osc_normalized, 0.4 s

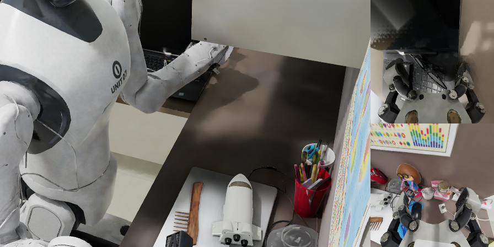R 459 -347 276, 94 25 -25, 25 -97 1, 120. L 88 723 37, -40 66 -64, 89 9 -46, 120. Camera 536 -710 967, -26 72 -64, 94 34 0

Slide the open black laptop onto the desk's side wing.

[0.000, 0.000, 0.000, 0.000, 0.000, 0.000, -1.00, 0.038, -0.192, 0.439, 0.055, -0.111, -0.099, -1.00]
